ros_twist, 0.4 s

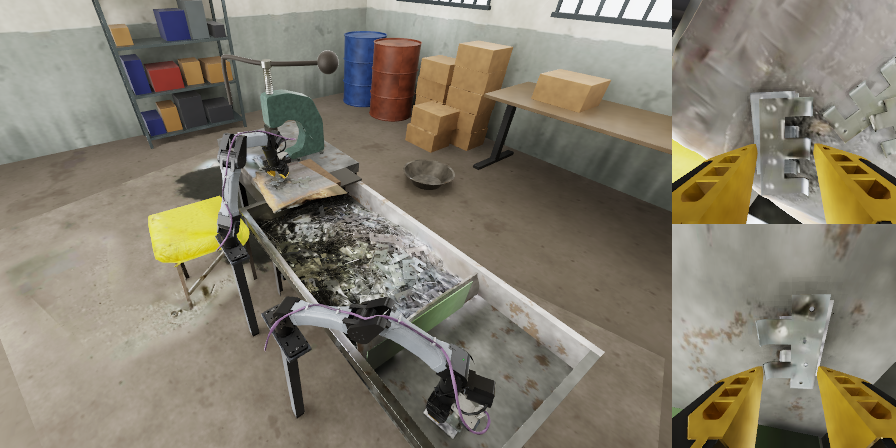R 286 -697 42, 7 -2 -100, -97 -22 -7, 51. L 368 508 225, 28 15 -95, 57 -82 4, 51. Camera -211 -860 1067, 44 65 -62, 83 -56 0

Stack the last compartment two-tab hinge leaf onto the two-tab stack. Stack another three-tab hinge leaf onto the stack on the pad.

right_twist: {linear: {x: 0.001, y: 0.000, z: -0.001}, angular: {x: 0.01, y: 0.00, z: 0.00}}
right_gripper: {position: 0.046}
left_twist: {linear: {x: -0.001, y: 0.001, z: 0.002}, angular: {x: 0.01, y: 0.00, z: 0.00}}
left_gripper: {position: 0.046}
